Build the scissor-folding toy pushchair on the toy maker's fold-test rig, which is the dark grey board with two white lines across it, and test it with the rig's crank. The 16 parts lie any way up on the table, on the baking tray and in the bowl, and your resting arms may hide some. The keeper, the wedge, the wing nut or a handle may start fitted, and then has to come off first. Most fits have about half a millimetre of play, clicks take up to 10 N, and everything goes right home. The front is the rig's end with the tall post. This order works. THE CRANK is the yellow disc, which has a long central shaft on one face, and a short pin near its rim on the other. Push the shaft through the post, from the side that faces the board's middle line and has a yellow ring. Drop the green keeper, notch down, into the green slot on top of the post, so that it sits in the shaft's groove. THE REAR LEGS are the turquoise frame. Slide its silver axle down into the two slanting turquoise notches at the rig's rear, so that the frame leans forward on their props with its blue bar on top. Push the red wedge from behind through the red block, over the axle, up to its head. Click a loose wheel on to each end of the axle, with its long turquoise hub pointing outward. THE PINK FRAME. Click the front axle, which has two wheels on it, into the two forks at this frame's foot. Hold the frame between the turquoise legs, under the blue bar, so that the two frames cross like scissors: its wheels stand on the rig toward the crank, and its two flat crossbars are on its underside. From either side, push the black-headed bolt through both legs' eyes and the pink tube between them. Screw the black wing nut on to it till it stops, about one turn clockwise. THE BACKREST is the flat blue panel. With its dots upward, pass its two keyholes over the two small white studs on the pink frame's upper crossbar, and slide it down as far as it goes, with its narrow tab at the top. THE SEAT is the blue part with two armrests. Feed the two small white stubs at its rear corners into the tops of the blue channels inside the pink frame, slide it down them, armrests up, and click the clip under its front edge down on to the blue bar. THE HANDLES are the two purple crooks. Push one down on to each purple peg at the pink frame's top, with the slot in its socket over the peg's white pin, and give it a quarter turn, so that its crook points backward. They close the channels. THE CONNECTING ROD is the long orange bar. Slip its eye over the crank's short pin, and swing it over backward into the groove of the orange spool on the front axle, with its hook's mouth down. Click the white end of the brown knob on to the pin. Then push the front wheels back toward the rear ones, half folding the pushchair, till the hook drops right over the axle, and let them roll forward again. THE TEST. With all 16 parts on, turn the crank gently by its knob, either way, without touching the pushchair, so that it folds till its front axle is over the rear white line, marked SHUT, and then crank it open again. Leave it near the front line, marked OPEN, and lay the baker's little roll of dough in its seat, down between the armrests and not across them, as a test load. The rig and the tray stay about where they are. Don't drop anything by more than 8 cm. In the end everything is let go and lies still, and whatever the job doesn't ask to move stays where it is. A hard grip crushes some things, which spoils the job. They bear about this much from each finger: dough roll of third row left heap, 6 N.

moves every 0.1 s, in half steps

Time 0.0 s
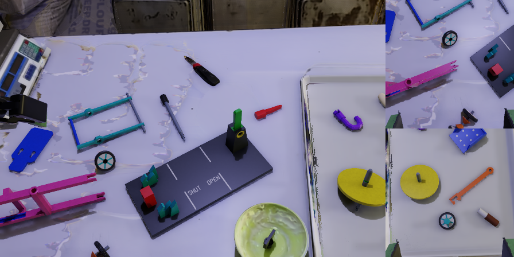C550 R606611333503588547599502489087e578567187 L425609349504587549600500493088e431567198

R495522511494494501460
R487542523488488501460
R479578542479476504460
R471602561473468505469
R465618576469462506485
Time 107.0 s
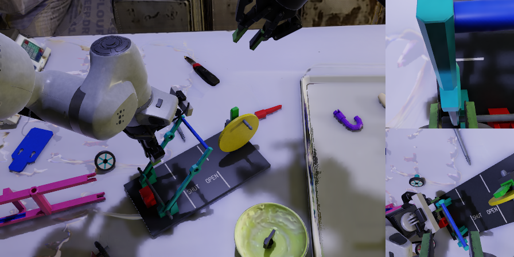C550 R515625408444583506583556499034e576551288 L462689383504600502553500415023e424550297

hold
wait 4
L500476498
L498452498
L496430498
L491414495
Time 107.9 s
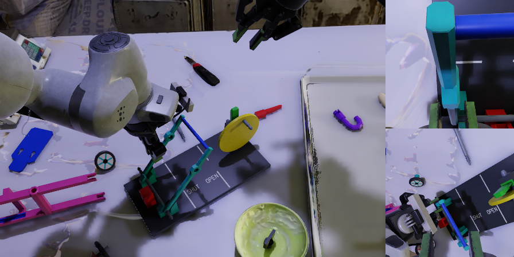C550 R515625408444583506583556499034e576551288 L463687384506600503554500416023e424549296

L487428490
L487446488498504504500
L491468487496504504500
L496482485496504502500
L498488486494504499500
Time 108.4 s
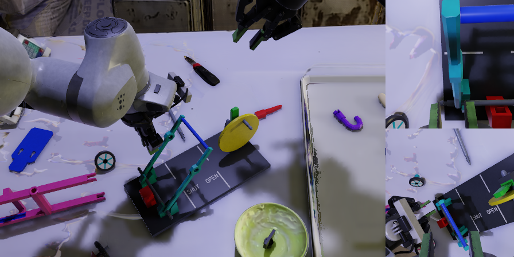C550 R515625408444583506583556499034e576551288 L462679384503600504554502416023e428546290

L497490488494504497500
L497488490
L496488496
L496490498
L500494500
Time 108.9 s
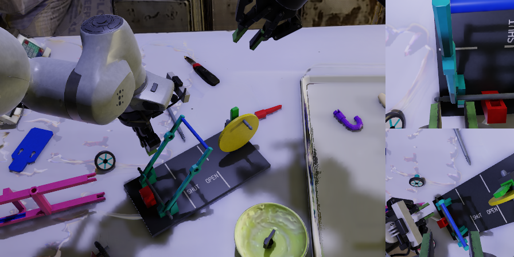C550 R515625408444583506583556499034e576551288 L461678383504600502553499415023e429546289

hold
hold
hold
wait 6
R509522509508486501500
R516542516516470502500
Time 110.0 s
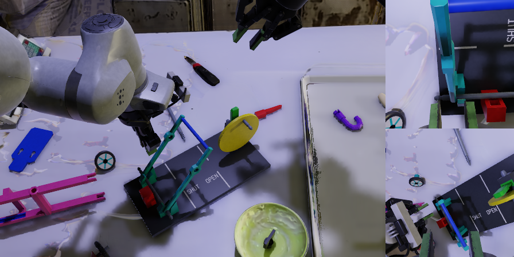C550 R515626408444583506583556502034e576552288 L461677382504600502553500415023e429546288

R529576530526448501500
R537602541532432502500
R541618549536424504500
R538618557538420506500
R535614561539418507500
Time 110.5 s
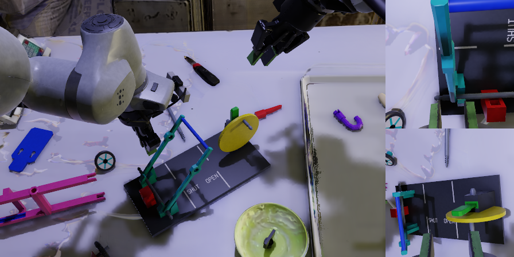C550 R524645412444583500574550545034e578558298 L461677382504600502553500415023e429546288

R533610560539416507500
R534608556538414504500
R538608555538414502500
R542610555538414500500
R544612556538414500500
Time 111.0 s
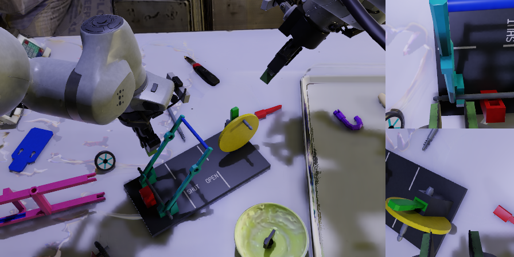C550 R531665421444582492539535585034e581573312 L461678382505600502553499415023e429546288

R544614554538414500500
R544616554538414500500
R544618554538414502500
R546618556538414502500
R542606551534422502500
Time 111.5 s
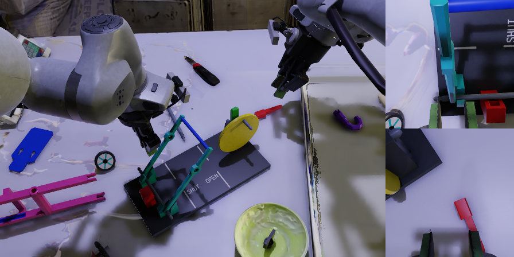C550 R538684427449585486496514599034e584591323 L461678382505600502553499415023e429546288

R539596547532432502500
R526564533522454501500
R516536520512470499500
R509514509504482498500
R506502503502486498500
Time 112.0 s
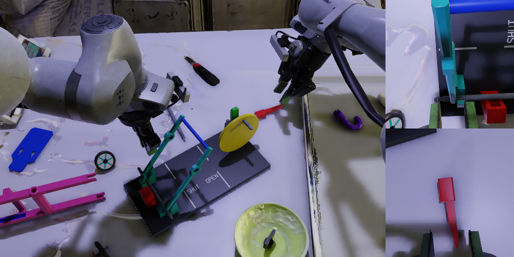C550 R542696433451586484472501596034e584608327 L461678383505600502553499415023e429546288

R504502498502488496500
R504506496500488496500
R503510494500492498500
R500510498e496514502
R500508500
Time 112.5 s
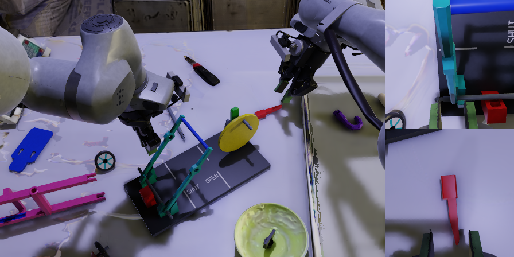C550 R543696433452586483467501594034e584611328 L461678383505600502553499415023e429546288

R498504500
hold
hold
hold
R504498498
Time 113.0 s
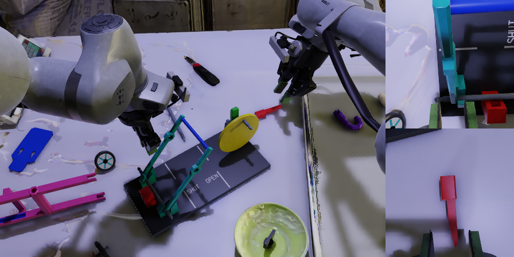C550 R543696433453587483466500594034e583611328 L461678383505600502553499415023e429546288

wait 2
R498496498
R496496498
R496496498
R496496498
R498496498
R498496498
R498496498
hold
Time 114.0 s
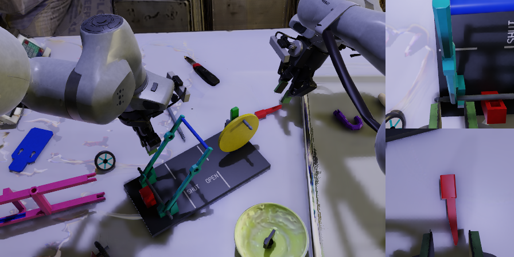C550 R543696433453587483467500594034e583611328 L462678383505600502553499415023e429546288

hold
hold
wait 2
R491518495498498500500
R481536494498494500500
R472550495
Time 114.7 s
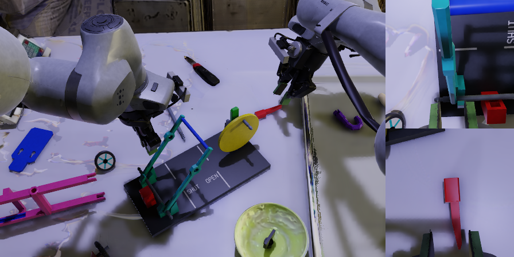C550 R542697432453586481466502594034e583612328 L462678383505600502553499415023e429546288

R468562498
R470564502
R475562509506498501500
R484544516508500501500
R492530519508500501500
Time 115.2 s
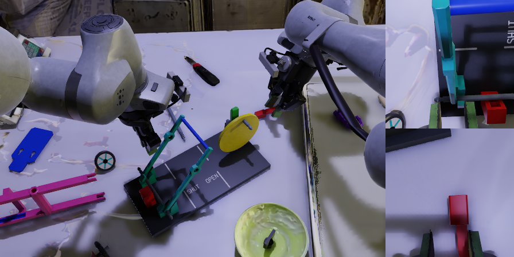C550 R537706429453586478464504593034e580615328 L462678383505600502553499415023e429546288

R498518520508500501500
R500512520508498501500
R500510520508498501500
R500510518506498501500
R500510518
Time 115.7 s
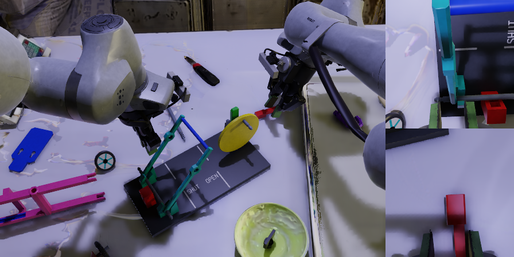C550 R537706430453586480464503593034e580616328 L462678383505600502553499415023e429546288

R498510514
R499510510e498518500
R500506504
Re502498500
R503496494e504490500
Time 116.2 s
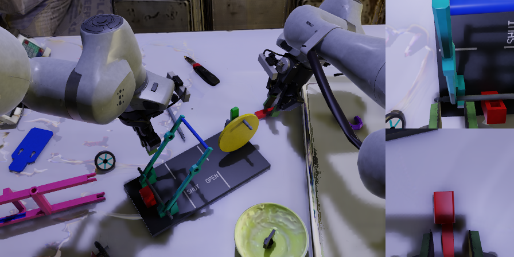C550 R536708432453586481464500593034e579621328 L462678383505600502553499415023e429546288

R503494494e504482500
R503494494
R505494495e506480501
R505496495e506480501
R504498496e506480501
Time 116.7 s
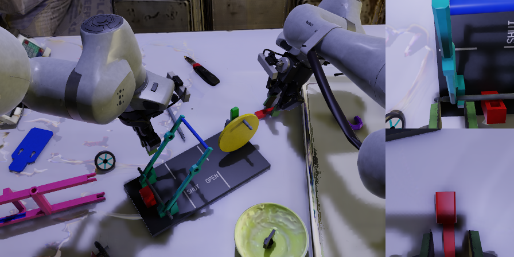C550 R536708432453586481463500593034e579621328 L462678383505600502553499415023e429546288

R502498496
R501498494e502480500
R498498496e502480500
R498500496
R498500496e502480500
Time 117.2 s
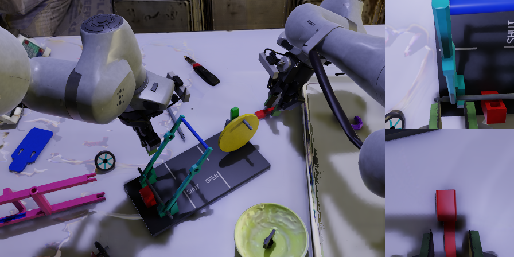C550 R537708432453586481464501593034e580621328 L462678383505600502553499415023e429546288

R498500496e502480500
Re502480500
Re502480500
Re502482500
Re502484500
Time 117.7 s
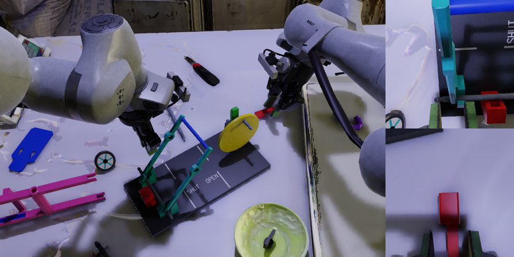C550 R536707431453586480463502593034e580621328 L462678383505600502553499415023e429546288

Re502486500
Re502490500
R502502502e502490500
R502502504e502490500
hold
